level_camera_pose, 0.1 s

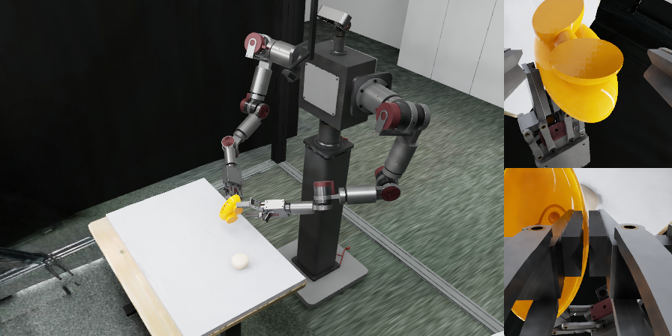R -69 1245 1512, 11 40 -91, 77 54 33, 4. L -48 1206 1459, -93 26 26, -34 -86 -37, 81. Camera 1346, 0 56 83, 100 0 0
R483811628511540409577554533004 L488802615407526526466414463081

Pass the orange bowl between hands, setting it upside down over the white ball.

R482811628511539409577554533000 L486802615407526526466414463083
